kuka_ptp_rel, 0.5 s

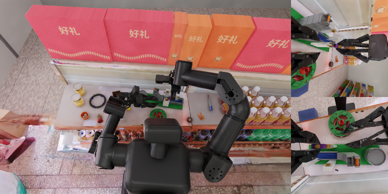R joints -142 -19 129 -103 -82 55 45, 434 -98 125, 0 0 -100, 100 -9 0, 15. L joints -14 20 -9 -128 3 48 -72, 416 5 89, 16 -92 -34, -98 -17 0, 32. Camera -167 46 1088, 53 3 -85, 8 -100 1

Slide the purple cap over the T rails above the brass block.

R: PTP_REL {A1 1.89, A2 0.01, A3 -2.70, A4 0.83, A5 1.06, A6 2.32, A7 0.16}
R: GRIP(0.0)
L: GRIP(31.3)
